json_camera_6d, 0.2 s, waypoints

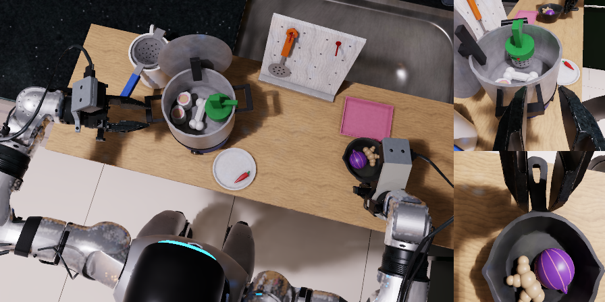R 287 76 799, 1 -16 99, -100 -3 0, 20. L -149 -63 702, 96 5 28, 1 97 -24, 29. Camera 848, 0 -25 -97
{"right": {"position": [0.287, 0.076, 0.799], "rotation": [-0.032, 0.987, 0.158, -0.999, -0.033, 0.005], "gripper": 0.020}, "left": {"position": [-0.149, -0.063, 0.702], "rotation": [0.280, -0.234, -0.931, 0.015, 0.971, -0.239], "gripper": 0.029}}

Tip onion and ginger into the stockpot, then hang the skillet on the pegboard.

{"right": {"position": [0.288, 0.070, 0.795], "rotation": [-0.027, 0.983, 0.183, -0.999, -0.030, 0.013], "gripper": 0.000}, "left": {"position": [-0.168, -0.055, 0.710], "rotation": [0.145, -0.200, -0.969, 0.017, 0.980, -0.200], "gripper": 0.029}}
